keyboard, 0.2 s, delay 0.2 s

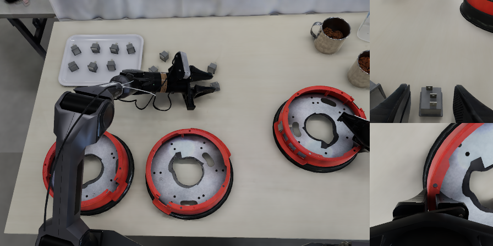R 394 797 257, 1 100 -3, -74 3 67, 9. L 18 813 465, 92 36 16, 16 2 -99, 40. Camera 853, -6 92 39, 100 7 0

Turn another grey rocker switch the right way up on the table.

R> x9 L> d3 f5 x3
